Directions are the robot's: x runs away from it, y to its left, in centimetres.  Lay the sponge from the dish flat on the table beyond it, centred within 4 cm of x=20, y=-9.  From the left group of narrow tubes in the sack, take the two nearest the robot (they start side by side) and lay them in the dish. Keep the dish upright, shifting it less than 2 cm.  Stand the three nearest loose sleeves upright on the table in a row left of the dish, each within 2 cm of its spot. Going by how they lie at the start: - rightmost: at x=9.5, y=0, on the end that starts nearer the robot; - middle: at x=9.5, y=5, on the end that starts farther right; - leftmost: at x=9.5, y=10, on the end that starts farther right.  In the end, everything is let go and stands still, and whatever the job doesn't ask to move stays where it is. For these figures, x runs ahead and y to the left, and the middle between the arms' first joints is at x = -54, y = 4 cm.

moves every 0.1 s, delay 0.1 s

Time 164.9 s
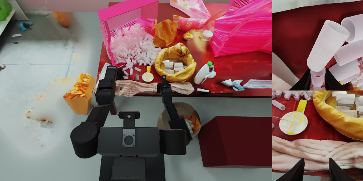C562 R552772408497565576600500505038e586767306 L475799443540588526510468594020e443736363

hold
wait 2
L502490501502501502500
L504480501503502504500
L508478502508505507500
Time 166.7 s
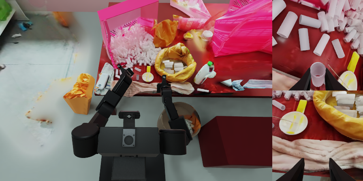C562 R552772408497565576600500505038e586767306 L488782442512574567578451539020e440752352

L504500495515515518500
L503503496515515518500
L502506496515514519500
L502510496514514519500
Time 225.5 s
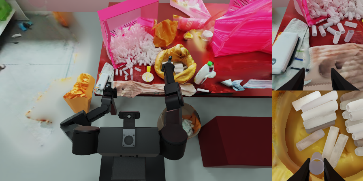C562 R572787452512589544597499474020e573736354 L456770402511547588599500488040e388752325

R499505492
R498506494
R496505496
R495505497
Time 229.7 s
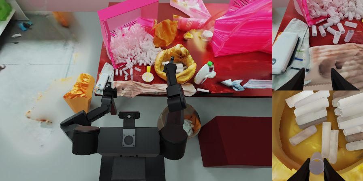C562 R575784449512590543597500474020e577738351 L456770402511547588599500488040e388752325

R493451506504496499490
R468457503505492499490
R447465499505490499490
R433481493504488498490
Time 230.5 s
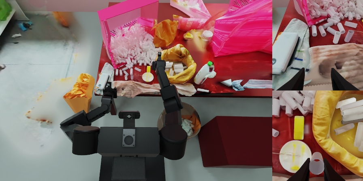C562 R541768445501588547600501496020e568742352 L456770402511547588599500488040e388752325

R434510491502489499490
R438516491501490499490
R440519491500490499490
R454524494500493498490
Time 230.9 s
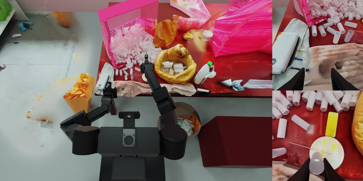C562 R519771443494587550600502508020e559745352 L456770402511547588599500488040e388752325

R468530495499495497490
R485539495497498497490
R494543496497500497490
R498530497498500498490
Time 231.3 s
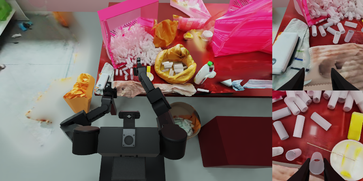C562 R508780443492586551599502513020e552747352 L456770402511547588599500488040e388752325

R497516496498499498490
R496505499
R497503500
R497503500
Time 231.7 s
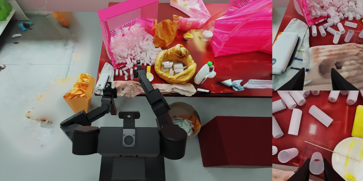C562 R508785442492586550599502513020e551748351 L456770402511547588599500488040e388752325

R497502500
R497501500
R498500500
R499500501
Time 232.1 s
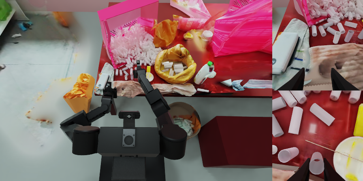C562 R507786442493587549599501514020e551748351 L456770402511547588599500488040e388752325

R500499501
hold
R500498501
R500498501
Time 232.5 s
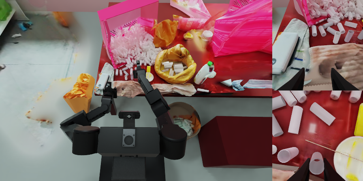C562 R508787442493587549599500514020e550748351 L456770402511547588599500488040e388752325

R500501501
R500504501
R500506500
R500508499
R500509499
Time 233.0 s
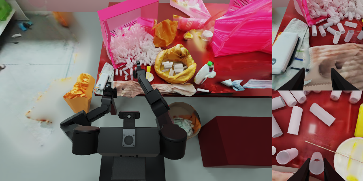C562 R507787442493586550599500514020e550748351 L456770402511547588599500488040e388752325

R500508498
R501505498
R500503499499501500514
R500503499499501500505
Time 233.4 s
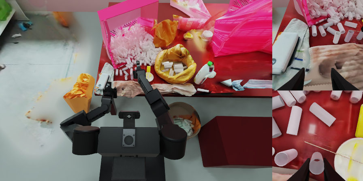C562 R507788442493587550599500514022e550748351 L456770402511547588599500488040e388752325

R500504498
R501503499
R501503499
R501502499
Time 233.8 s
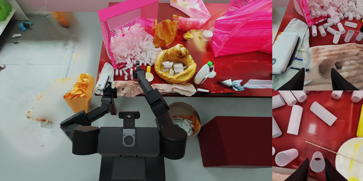C562 R507789442493587549599500514024e549748351 L456770402511547588599500488040e388752325

hold
R500500500500500500518
R500500500500500500518
R500500500500500500511
R500501499
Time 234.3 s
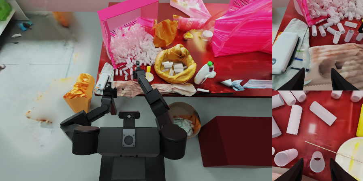C562 R507789442493587549599500514041e549748351 L456770402511547588599500488040e388752325

hold
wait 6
R507490499
R513479498500501500500
R528473505503505501509
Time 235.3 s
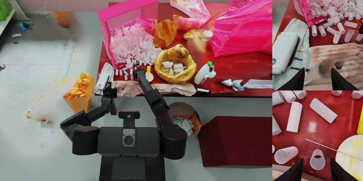C562 R508788441493588547599500513042e551748351 L456770402511547588599500488040e388752325

R543474510504508500509
R557479512503510500505
R564479515504512501500
R566480515503512501500
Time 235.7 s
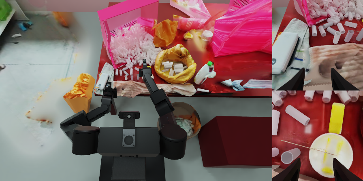C562 R524782442500587549600498503050e559748350 L456770402511547588599500488040e388752325

R564481515503512501500
R562483517504512502500
R561485519504511502500
R563491518502511501500
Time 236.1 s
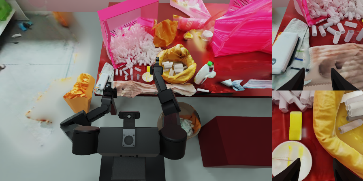C562 R548779446508585552599498488050e569746348 L456770402511547588599500488040e388752325

R564496517501512501500
R563497516501512502500
R562497516502511502500
R551503514501510502500
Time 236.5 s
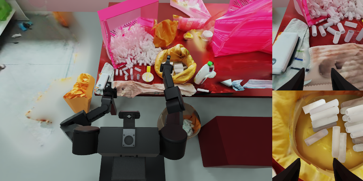C562 R570780451515584553597498475050e575741349 L456770402511547588599500488040e388752325

R540510511500509502500
R522519508500505502500
R513524505499503502500
R505523503499502503500
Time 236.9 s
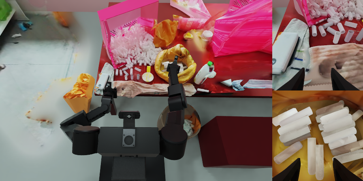C562 R585786454521582553595497468050e577736352 L456770402511547588599500488040e388752325

R498519504499502504500
R498506505500501503500
R499497504500501503500
R500494504
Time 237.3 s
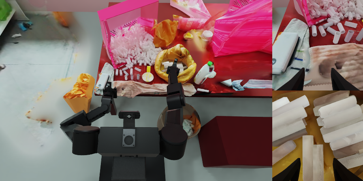C562 R586794454520584551595497467050e575734354 L456770402511547588599500488040e388752325

R500494504501502502500
R500493504501502502500
R499494504
R499494504
R499495503
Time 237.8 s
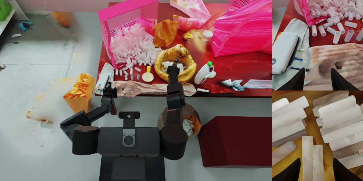C562 R586793454520584551594498467050e575734354 L456770402511547588599500488040e388752325

R498497502
R498499501
R498499501
hold
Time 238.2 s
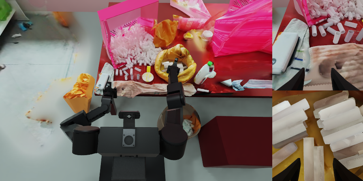C562 R585792455519584551594499466050e574733355 L456770402511547588599500488040e388752325

hold
hold
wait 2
R495502500499498501492
R491503501499497501492
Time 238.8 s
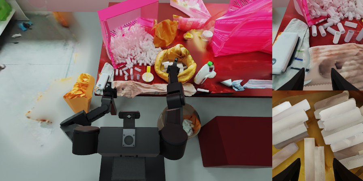C562 R585792455519584552594499467047e574733355 L456770402511547588599500488040e388752325

R492503501499498500485
R492503500499498500485
R494503500499497499490
R494504500
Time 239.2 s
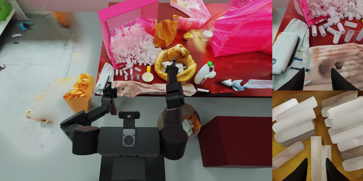C562 R582793455516584551595500469026e573733356 L456770402511547588599500488040e388752325

R496504500
R497505500
R500506500
R501505499
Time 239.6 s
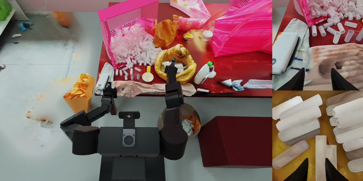C562 R580794456516584552595500470026e572732356 L456770402511547588599500488040e388752325

R501504498
hold
hold
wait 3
R501503499
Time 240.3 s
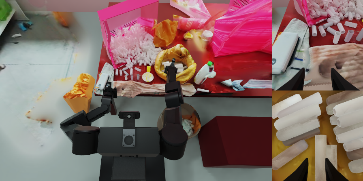C562 R580795456516584551595500470026e571732357 L456770402511547588599500488040e388752325

R501505499
R500505499
R499503500
R499503500
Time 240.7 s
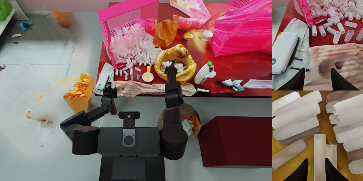C562 R581797455516584551595500470026e571731357 L456770402511547588599500488040e388752325

R500503500
R500502500
R500503499
R499503499499499500495
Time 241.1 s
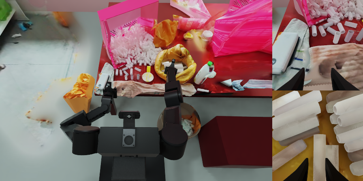C562 R581797456516584551595499470026e570730358 L456770402511547588599500488040e388752325

R499504499499499500495
R500504499
R501503498
R501503497
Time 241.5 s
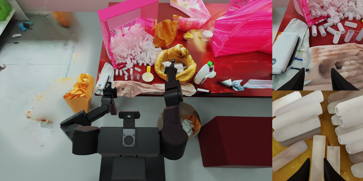C562 R581798456516584552596500471021e570729359 L456770402511547588599500488040e388752325

R500503498
R500502499
R501502498
R500502499
R500503498
R501502499
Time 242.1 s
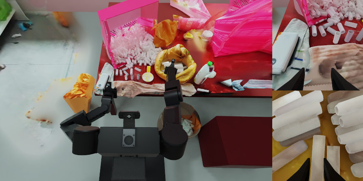C562 R581798456516584551596499471021e570729359 L456770402511547588599500488040e388752325

R500502499
R501502498
hold
R499503499
R499503499
R501501499
R501501499
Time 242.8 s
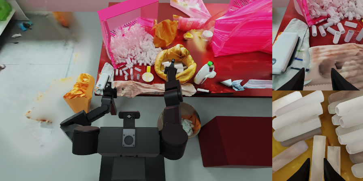C562 R580798456516584552596500471021e570729359 L456770402511547588599500488040e388752325

R501500499500501500495
R501501499500500500495
R500501500500500500495
R500502499500500500495
R501500499500500500495
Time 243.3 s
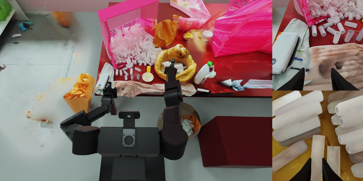C562 R581798456516584552596499471016e570729359 L456770402511547588599500488040e388752325

R500500500500500500495
R498502499500500501508
hold
hold
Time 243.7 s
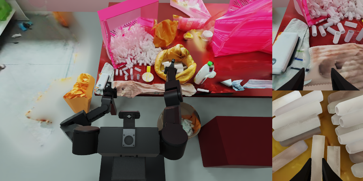C562 R580798456516584551596499471016e570729359 L456770402511547588599500488040e388752325

R499502499
R499502499
R500502499
hold
R500498502
R501494505
R506489505
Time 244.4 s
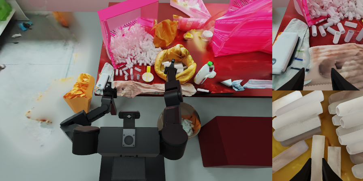C562 R580798456515584552596500472016e570729359 L456770402511547588599500488040e388752325

R508486505e496476511
R506477508e505493502
R507471508
R494474514506503508500e507500498
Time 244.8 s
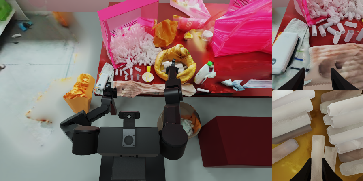C562 R582796455514587548595500470016e570726360 L456770402511547588599500488040e388752325

R501479511504499499500e505489503
R508483508502498494500
R509484508503500496500
R505486508503501498500
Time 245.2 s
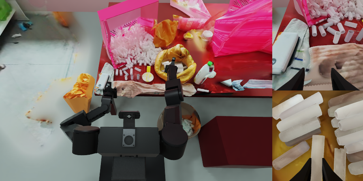C562 R581794456514586549596500471016e571727359 L456770402511547588599500488040e388752325

R502486508
R501488506
R501489506
R502492505
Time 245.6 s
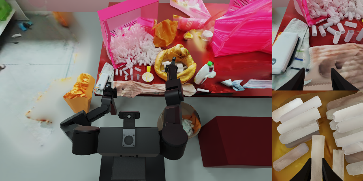C562 R581792457515585550596500472016e571727359 L456770402511547588599500488040e388752325

R503495502
R502496501
R502501499
R500503499
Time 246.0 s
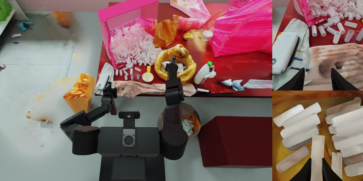C562 R582790458515584551596500471016e571726360 L456770402511547588599500488040e388752325

R499503499
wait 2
R495486499
R493472498
R483463502504496500500
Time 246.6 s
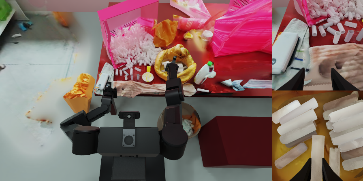C562 R581786457515586548595500469016e572728358 L456770402511547588599500488040e388752325

R480468499504496499500
R470483495503495499500
R464495491502495499500
R466502490501495499500
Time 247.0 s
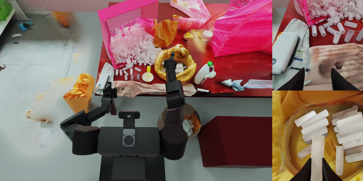C562 R573776456515585551596500472016e574734355 L456770402511547588599500488040e388752325

R462503489500494500500
R457502488500494500500
R461502490501494500500
R462506488501494501500
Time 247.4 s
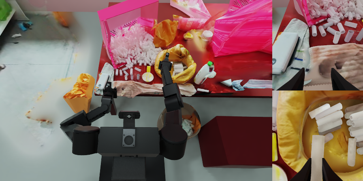C562 R562776453512585552597500477016e572739353 L456770402511547588599500488040e388752325

R463507485500495500500
R465507486500495500500
R462510485501494501500
R464512482501495500500
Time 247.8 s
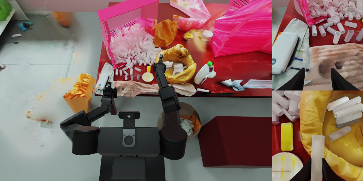C562 R550777450509585553599500483016e568744351 L456770402511547588599500488040e388752325

R469514482499495500500
R471514485499495501500
R476511488500497501500
R479512489500497500500
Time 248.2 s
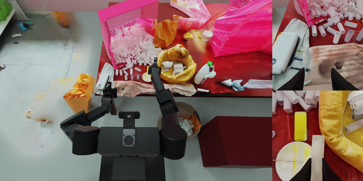C562 R541781445507585553599500487016e565748348 L456770402511547588599500488040e388752325

R480513489500497500500
R485513491e490512492
R488511494
R489512494
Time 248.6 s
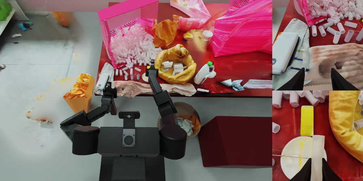C562 R535784443507584553599498490016e562751347 L456770402511547588599500488040e388752325

R494512495
R496513495
R495515494498499501500
R495515495
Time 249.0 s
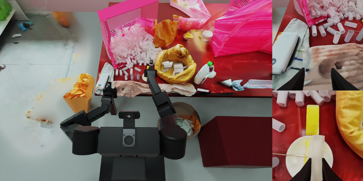C562 R533785443506583555600499491016e561752346 L456770402511547588599500488040e388752325

R498514494
R498512494
R498511494
R498510495
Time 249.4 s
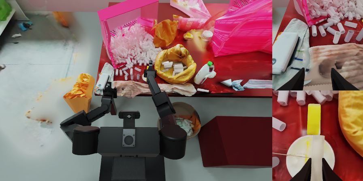C562 R532786443506584555600499492016e560752346 L456770402511547588599500488040e388752325

R498510495
R498510495
R499509496
R501505498
hold
